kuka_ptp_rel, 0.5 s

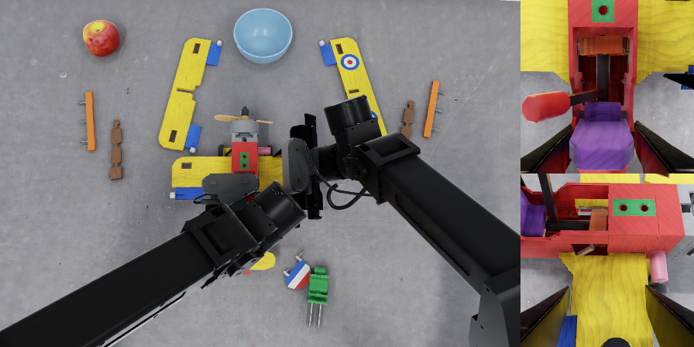R joints 23 114 78 -27 -33 -66, 388 -42 67, 12 65 -75, 98 3 18, 59. L joints -51 108 79 -44 -21 -49, 308 20 76, 43 1 -90, 2 -100 0, 44. Camera 145 -8 766, 32 0 -95, 1 -100 0

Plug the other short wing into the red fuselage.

R: PTP_REL {A1 -0.02, A2 0.00, A3 0.06, A4 -0.10, A5 -0.42, A6 0.02}
R: GRIP(72.7)
L: GRIP(31.6)
